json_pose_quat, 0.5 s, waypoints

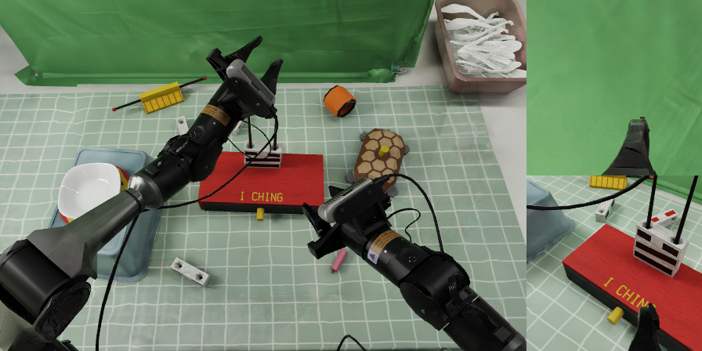R 255 -110 260, 69 51 -51, 60 -80 0, 51. L 486 -17 352, 84 -52 13, -31 -66 -69, 46. Camera 6 -30 848, 45 2 -89, 2 -100 -2
{"right": {"position": [0.255, -0.110, 0.260], "rotation": [0.157, -0.825, -0.273, -0.468], "gripper": 0.051}, "left": {"position": [0.486, -0.017, 0.352], "rotation": [0.078, -0.522, 0.405, -0.747], "gripper": 0.046}}

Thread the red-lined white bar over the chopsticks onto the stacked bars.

{"right": {"position": [0.255, -0.111, 0.260], "rotation": [0.157, -0.826, -0.273, -0.468], "gripper": 0.052}, "left": {"position": [0.549, -0.021, 0.329], "rotation": [-0.024, -0.621, 0.343, -0.704], "gripper": 0.051}}
